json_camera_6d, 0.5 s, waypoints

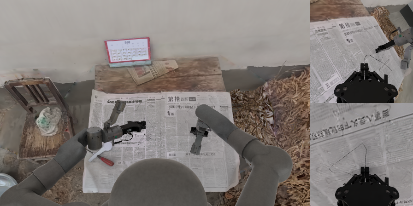R 226 171 1340, 1 44 90, -95 -27 14, 2. L -54 96 1199, 75 -20 63, 66 23 -72, 1. Camera 1293, -1 -44 -90
{"right": {"position": [0.226, 0.171, 1.340], "rotation": [-0.304, 0.858, -0.414, -0.953, -0.269, 0.143], "gripper": 0.002}, "left": {"position": [-0.054, 0.096, 1.199], "rotation": [0.002, -0.953, -0.303, 0.657, 0.229, -0.718], "gripper": 0.001}}

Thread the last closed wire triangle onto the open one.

{"right": {"position": [0.224, 0.154, 1.297], "rotation": [-0.312, 0.854, -0.416, -0.950, -0.273, 0.150], "gripper": 0.000}, "left": {"position": [-0.054, 0.096, 1.198], "rotation": [0.000, -0.953, -0.303, 0.654, 0.229, -0.721], "gripper": 0.000}}
